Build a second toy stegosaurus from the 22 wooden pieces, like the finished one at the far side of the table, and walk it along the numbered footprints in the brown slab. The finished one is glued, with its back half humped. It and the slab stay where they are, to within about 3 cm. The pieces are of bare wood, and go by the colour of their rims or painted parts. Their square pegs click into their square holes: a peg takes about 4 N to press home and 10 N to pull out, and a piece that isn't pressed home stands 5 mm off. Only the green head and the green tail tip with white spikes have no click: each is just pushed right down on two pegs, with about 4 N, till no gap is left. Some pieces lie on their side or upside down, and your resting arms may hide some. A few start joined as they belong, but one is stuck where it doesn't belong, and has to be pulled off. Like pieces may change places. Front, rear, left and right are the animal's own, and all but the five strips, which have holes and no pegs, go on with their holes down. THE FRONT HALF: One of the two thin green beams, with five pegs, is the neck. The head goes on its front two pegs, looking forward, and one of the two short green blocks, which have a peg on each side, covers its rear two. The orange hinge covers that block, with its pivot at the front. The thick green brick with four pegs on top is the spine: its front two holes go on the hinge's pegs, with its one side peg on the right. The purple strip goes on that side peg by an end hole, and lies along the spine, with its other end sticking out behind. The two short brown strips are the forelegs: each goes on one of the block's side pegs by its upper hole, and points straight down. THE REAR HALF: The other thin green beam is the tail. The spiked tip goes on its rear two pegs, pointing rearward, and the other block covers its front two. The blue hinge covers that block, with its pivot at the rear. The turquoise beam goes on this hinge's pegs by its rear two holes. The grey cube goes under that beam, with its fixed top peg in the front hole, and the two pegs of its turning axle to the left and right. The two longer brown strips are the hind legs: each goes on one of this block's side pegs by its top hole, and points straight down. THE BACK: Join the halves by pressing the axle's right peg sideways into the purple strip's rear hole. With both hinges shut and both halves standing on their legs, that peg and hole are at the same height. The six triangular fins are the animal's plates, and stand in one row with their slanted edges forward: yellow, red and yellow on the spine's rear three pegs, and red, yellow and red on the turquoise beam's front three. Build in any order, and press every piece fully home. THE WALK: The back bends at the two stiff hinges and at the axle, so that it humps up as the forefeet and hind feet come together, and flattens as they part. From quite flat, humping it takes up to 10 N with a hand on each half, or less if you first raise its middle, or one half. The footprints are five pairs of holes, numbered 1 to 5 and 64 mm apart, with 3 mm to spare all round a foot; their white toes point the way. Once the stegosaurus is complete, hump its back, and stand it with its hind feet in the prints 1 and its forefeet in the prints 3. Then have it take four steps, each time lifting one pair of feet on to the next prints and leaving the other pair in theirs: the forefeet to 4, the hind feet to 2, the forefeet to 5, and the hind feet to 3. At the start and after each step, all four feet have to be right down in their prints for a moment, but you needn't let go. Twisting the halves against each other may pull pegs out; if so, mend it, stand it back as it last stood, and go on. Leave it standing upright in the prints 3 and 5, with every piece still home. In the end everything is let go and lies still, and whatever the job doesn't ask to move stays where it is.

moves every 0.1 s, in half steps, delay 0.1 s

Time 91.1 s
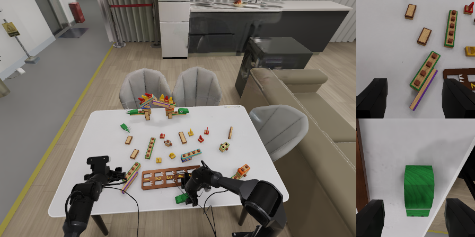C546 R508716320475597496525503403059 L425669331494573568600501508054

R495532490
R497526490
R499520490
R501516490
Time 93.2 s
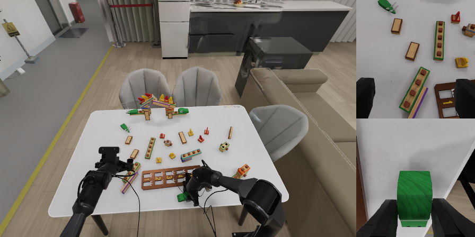C546 R512715321476597494527500404031 L434670346500570571600504496080

R569462554506488496490 L571502558514518499500
R573462552506488498490 L576502550514520497500
R576462548506486498490 L580502544514520497500
R576460544506486498490 L584500540514520497500
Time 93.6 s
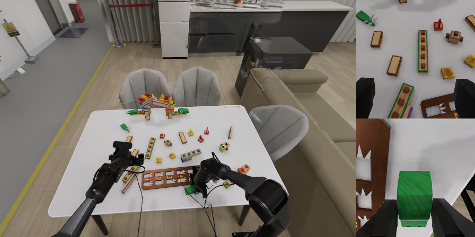C546 R523712329478597494533502405031 L446673355508567574599505486080

R553468531504490498490 L557492527512514497500
R555470525504490498490 L559492521512514495500
R565468525504490498490 L569492518512518495500
R579464530506488498490 L585496520512522493500
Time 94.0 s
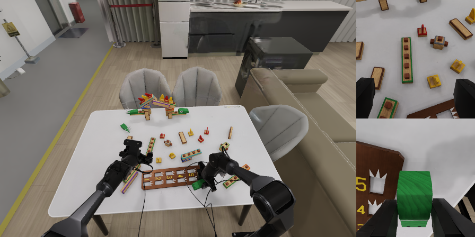C546 R532708334478597494537503407031 L456676360515564575597504477080

R585462526506488496490 L589498517514522493500
R587464522504488496490 L591496513514522491500
R587464518504488496490 L594496509512522491500
R560472511502490498490 L564486503510516493500
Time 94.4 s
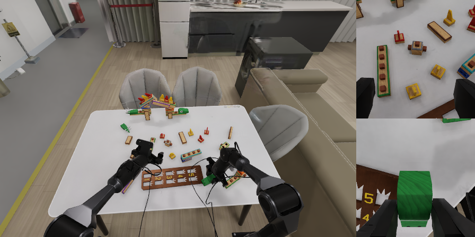C546 R545704338479598495543504410031 L470681363525562575594503466080

R558476505502490498490 L564486497510516491500
R564478503502490498490 L572486494510518491500
R576478502502490498490 L588490492511522489500
R556482501500492498490 L564484493508516490500
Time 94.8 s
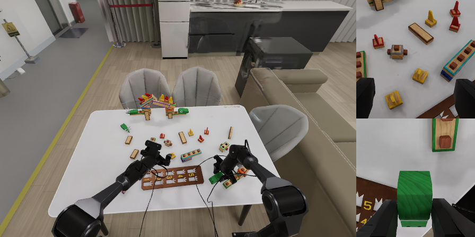C546 R554702339479598495547505412031 L481685363534560572590501457080

R548488496500492498490 L565482489509516488500
R548492494498492498490 L571484484509518488500
R554496495498492500490 L587488480509522486500
R550502493496492500490 L591488475509524484500
